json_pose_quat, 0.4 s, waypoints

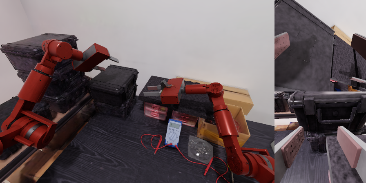R 661 -61 226, 40 86 -32, 91 -42 -1, 48. L 769 145 323, 69 -49 -53, -14 -81 57, 94. Base. Head 0 35. Camera 107 -1 623, 81 0 -59, 0 -100 0
{"right": {"position": [0.661, -0.061, 0.226], "rotation": [0.315, -0.687, -0.434, -0.490], "gripper": 0.048}, "left": {"position": [0.769, 0.145, 0.323], "rotation": [0.305, 0.873, 0.051, 0.378], "gripper": 0.094}, "base": [0.000, 0.000, 0.000], "head": [0.000, 0.618]}

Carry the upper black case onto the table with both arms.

{"right": {"rotation": [0.314, -0.687, -0.434, -0.490]}, "base": [0.019, -0.005, 0.023], "head": [0.000, 0.617]}
